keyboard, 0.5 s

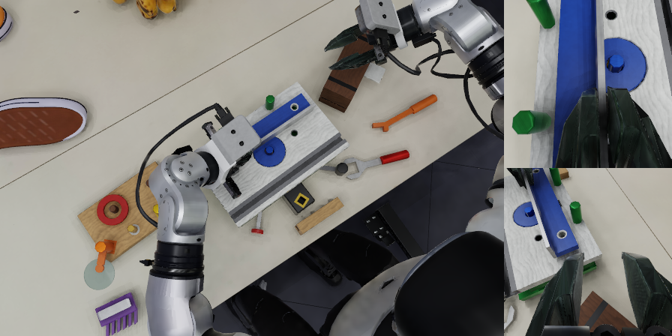R 137 610 343, -83 53 -16, -18 0 98, 29. L -3 664 200, 56 70 44, 58 6 -82, 5. Camera 771, 1 97 25, 100 -1 0

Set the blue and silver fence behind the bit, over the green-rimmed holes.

L> a2 f3 w4 k2 q2 x5
